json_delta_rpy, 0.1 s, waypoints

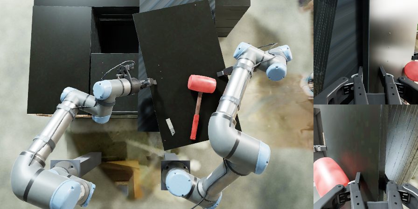R 529 -521 328, -19 80 -57, 14 -55 -82, 42. L 477 -174 355, 21 -65 -73, 18 -71 68, 35. Camera 277 -201 1653, 7 0 -100, 0 -100 0

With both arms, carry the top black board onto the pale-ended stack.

{"right": {"position": {"x": 1.3, "y": 0.6, "z": 19.2}, "rotation": {"roll": -1.4, "pitch": 0.0, "yaw": -0.1}, "grip": 0.03}, "left": {"position": {"x": 0.7, "y": -0.3, "z": 7.5}, "rotation": {"roll": -1.2, "pitch": 0.2, "yaw": 0.0}, "grip": 0.01}}
